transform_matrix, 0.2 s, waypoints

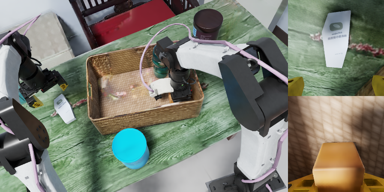R 331 -150 36, 0 0 -100, 99 -12 0, 29. L 442 270 116, -2 0 -100, 40 -92 -1, 78. Camera -6 -1 710, 49 -4 -87, -28 -95 -11
right matrix: 0.118 0.993 0.005 0.331 0.993 -0.118 0.001 -0.150 0.002 0.005 -1.000 0.036; gripper: 0.029
left matrix: 0.918 0.397 -0.016 0.442 0.397 -0.918 0.001 0.270 -0.014 -0.007 -1.000 0.116; gripper: 0.078

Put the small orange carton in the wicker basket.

right matrix: 0.118 0.993 -0.004 0.330 0.993 -0.118 0.003 -0.150 0.002 -0.004 -1.000 0.036; gripper: 0.056
left gripper: 0.069
